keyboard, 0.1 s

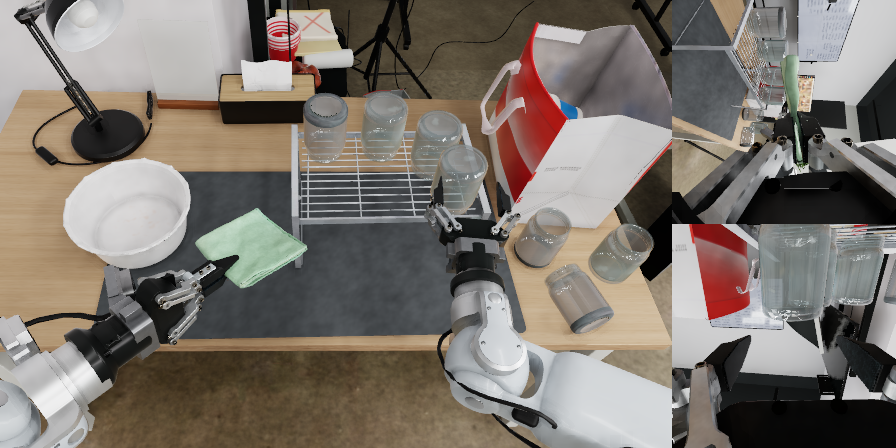R 228 582 503, 10 0 100, -100 0 10, 87. L -103 529 319, 67 15 73, 3 -98 17, 6. Camera 857, 3 81 58, 100 -4 0

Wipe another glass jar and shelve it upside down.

R> s1 L> a1 x6
